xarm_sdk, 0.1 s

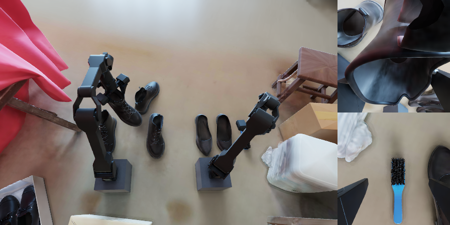R 204 -491 126, -37 -6 -93, -2 100 -6, 86. L 361 227 263, -11 -13 -99, 78 -62 0, 66. Camera -154 -18 1085, 46 -2 -89, -2 -100 1
right.set_servo_cartesian([203.7, -491.4, 125.7, -176.1, -21.7, 179.5])
right.set_gripper_position(848)
left.set_servo_cartesian([361.4, 227.4, 262.7, -180.0, 9.8, 51.5])
left.set_gripper_position(651)

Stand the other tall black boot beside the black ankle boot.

right.set_servo_cartesian([204.0, -491.7, 125.9, -176.1, -21.7, 179.4])
right.set_gripper_position(846)
left.set_servo_cartesian([337.8, 209.0, 224.5, -176.9, 13.7, 35.2])
left.set_gripper_position(254)
